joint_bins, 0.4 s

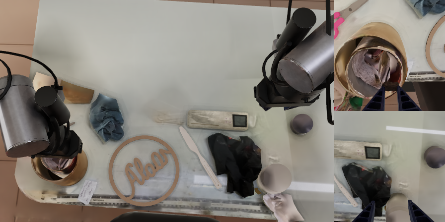R joints -71 -60 36 -93 -82 109 -50, 408 -246 207, 7 1 -100, 10 -99 0, 40. L joints -68 79 -53 -127 93 89 24, 281 223 156, 0 0 -100, 1 -100 0, 16. Camera 134 -23 1035, 29 2 -96, 6 -100 0

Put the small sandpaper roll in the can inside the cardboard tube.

128 128 128 128 128 128 128 99 131 136 129 131 130 126 116 0
